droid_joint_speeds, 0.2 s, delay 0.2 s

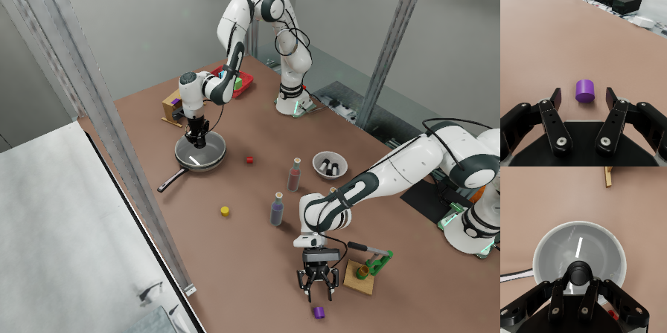R joints -23 24 25 -116 -13 137 85, 602 -504 105, 0 0 -100, -96 -27 -1, 48. L joints -42 46 9 -97 66 118 -138, 648 346 54, 49 72 -49, 83 -56 0, 67. Camera 1019 443 1100, -39 -52 -76, -80 61 0

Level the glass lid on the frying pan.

[0.01, 0.02, -0.01, -0.01, -0.01, 0.02, 0.01, 0.92, 0.00, 0.00, 0.00, 0.00, 0.00, 0.00, 0.00, 0.25]
